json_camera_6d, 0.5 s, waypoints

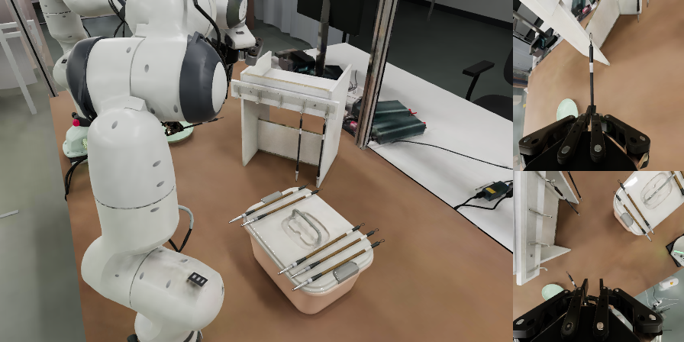R -99 -215 1053, -11 77 63, -15 61 -78, 28. L -266 -149 1249, 27 33 91, 17 91 -38, 6. Camera 878, -1 -79 -62
{"right": {"position": [-0.099, -0.215, 1.053], "rotation": [0.981, 0.185, -0.048, -0.153, 0.610, -0.777], "gripper": 0.028}, "left": {"position": [-0.266, -0.149, 1.249], "rotation": [0.948, -0.255, -0.189, 0.170, 0.911, -0.377], "gripper": 0.006}}

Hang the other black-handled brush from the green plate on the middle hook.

{"right": {"position": [-0.099, -0.215, 1.053], "rotation": [0.981, 0.186, -0.048, -0.153, 0.611, -0.777], "gripper": 0.028}, "left": {"position": [-0.188, -0.141, 1.140], "rotation": [0.881, -0.250, -0.402, 0.048, 0.892, -0.449], "gripper": 0.000}}
